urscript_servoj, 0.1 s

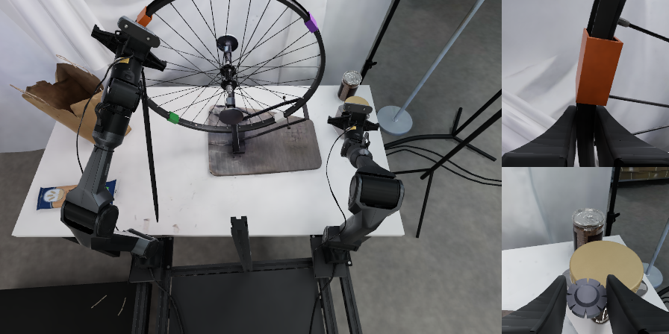R joints -11 90 -41 10 -22 -10, 428 -397 211, 90 -24 -37, -25 -97 3, 28. L joints -25 83 -104 44 40 2, 423 231 562, 99 7 -8, 0 -75 -66, 13. Camera -192 -48 1021, 46 1 -89, -2 -100 -2
servoj([-0.1974, 1.5675, -0.7164, 0.1784, -0.3887, -0.1742]) # right
rq_move(183) # right
servoj([-0.4340, 1.4486, -1.8148, 0.7724, 0.7033, 0.0415]) # left
rq_move(221) # left

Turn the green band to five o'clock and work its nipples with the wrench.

servoj([-0.1077, 1.5028, -0.6276, 0.2908, -0.4766, -0.2841]) # right
rq_move(255) # right
servoj([-0.3607, 1.3918, -1.6685, 0.7382, 0.6038, -0.0630]) # left
rq_move(232) # left
